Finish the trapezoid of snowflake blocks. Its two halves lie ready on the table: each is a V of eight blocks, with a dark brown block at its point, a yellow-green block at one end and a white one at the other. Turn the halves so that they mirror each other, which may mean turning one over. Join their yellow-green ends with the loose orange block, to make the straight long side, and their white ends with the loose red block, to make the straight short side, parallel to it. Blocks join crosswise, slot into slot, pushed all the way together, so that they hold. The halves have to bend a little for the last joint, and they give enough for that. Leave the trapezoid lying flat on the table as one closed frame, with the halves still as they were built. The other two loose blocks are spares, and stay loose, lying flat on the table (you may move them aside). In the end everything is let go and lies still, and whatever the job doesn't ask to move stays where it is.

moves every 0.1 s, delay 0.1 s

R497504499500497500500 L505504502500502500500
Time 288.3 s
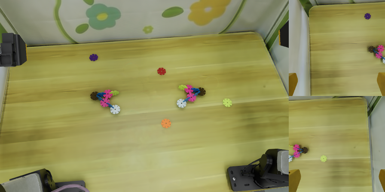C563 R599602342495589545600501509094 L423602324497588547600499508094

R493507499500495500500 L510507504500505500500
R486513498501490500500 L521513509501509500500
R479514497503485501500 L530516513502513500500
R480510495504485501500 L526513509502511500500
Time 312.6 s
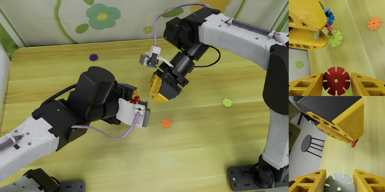C563 R511638317439549438479566572031 L500642318561564547486567427031

R497501498 L506485504504501497490
R497501499 L506485504504501496490
R498501499 L506484504504501496490
L506485503504501497490
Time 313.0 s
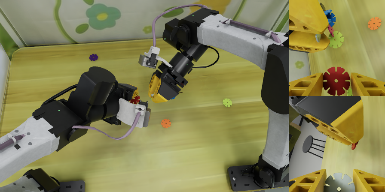C563 R510639316438547437479568571031 L500642318561563548487568428031

L505487502503501497490
L505487503503501497490
L503488503503500498490
L502491502
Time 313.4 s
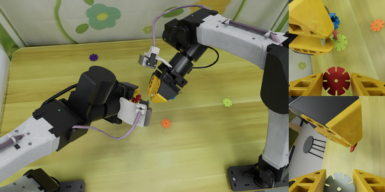C563 R510639316438546436478568570031 L501640319562561548487569429031

L501494500
L500497500
hold
hold
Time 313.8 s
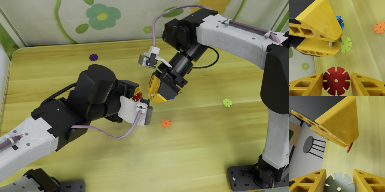C563 R510639316438546436478568570031 L502639319563560549488570430031

hold
L503500501
L505499501
L507499502
L508501503
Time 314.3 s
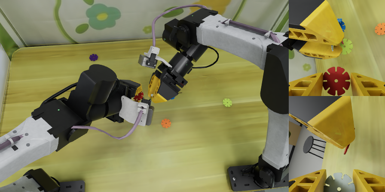C563 R510639316438546436478568570031 L503637319564559549488571431031

L508504504
L508505504
L505505503
L504505502
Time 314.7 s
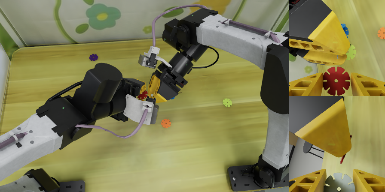C563 R510639316438546436478568570031 L506636319564559549488571431031

L503506502
L503506502
L502506502
L501506502
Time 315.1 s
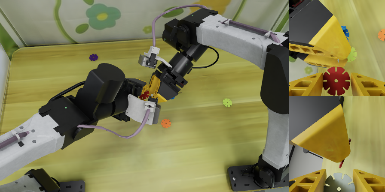C563 R510639316438546436478568570031 L507636319564559549488571431031

L501506502
L501506502
L501506502
L500505501
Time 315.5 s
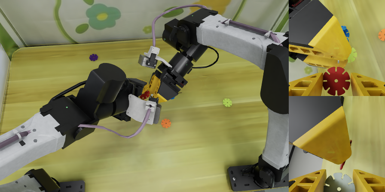C563 R510639316438546436478568570031 L507637320563560549488570430031

L500502501
hold
hold
hold
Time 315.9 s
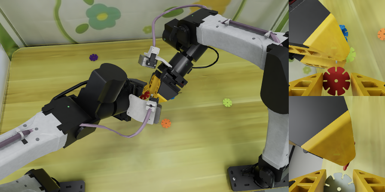C563 R510639316438546436478568570031 L507638320563560549487570430031

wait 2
L501500500
L501500499
L502500499
L503500498
L503501499
L503501499
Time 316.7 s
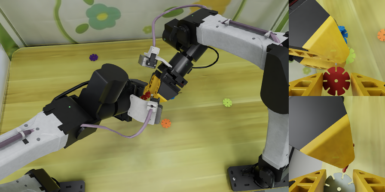C563 R510639316438546436478568570031 L508638320563560549487570430031

L502501499
L502500499
L503500500
L503500500
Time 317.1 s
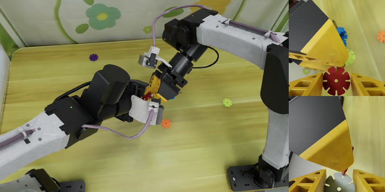C563 R510639316438546436478568570031 L508638320563560549488570430031

L503500499
L502500499
L502500499
L503500499
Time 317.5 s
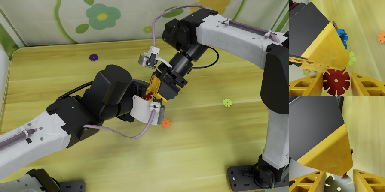C563 R510639316438546436478568570031 L509638319563560549488570430031

L504500499
L505500499
L505500499
L506500498
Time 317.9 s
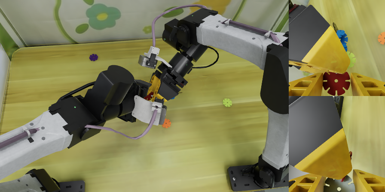C563 R510639316439547437479567571031 L510638319562561550488570430031

L506499498
L504499498
R499498500 L503499499
R499498500 L503499499
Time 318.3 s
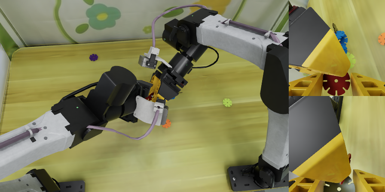C563 R510639316439547437479567571031 L510638319562561550488570430031

R499498500 L503499498
R499498500 L503498498
R499498500 L503498498
R499498500 L503498499
R499498500 L502499499
L502499499
L502499499
L502499499
L502499499
L502499499
L502499499
L502499499
L502499499
L501499499
hold
L501499499500502499514
L501499499500502499512
L498499498500501500513
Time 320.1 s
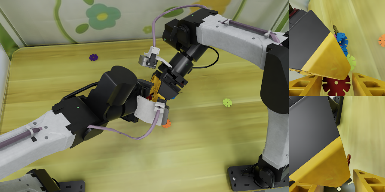C563 R510638316438545436478568570031 L512638319563560549488570430042

L494499497500500500506
R501502500 L491497494499499500500
R501502500 L487494491498498499500
R503506503504499498490 L489499489494495497500
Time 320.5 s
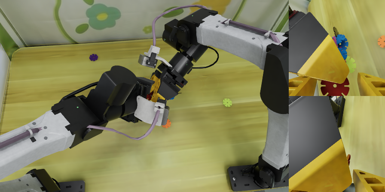C563 R509638315438544435477569569031 L511637318564560548488570429047

R506510508506498498490 L491505490490492496500
R509519514512495498490 L497521491484488495500
R511527520517493498490 L502532492481486494500
R514536526522491497490 L506542491478485494500
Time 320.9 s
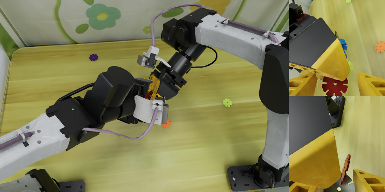C563 R509640317440548436473563573031 L512637318564560549500563423048

R516540530525489497490 L509548489476486494500
R516541533527488498490 L510549486475486493500
R516540536528488499490 L511549482474488493500
R517539538528488500490 L512549479473489492500
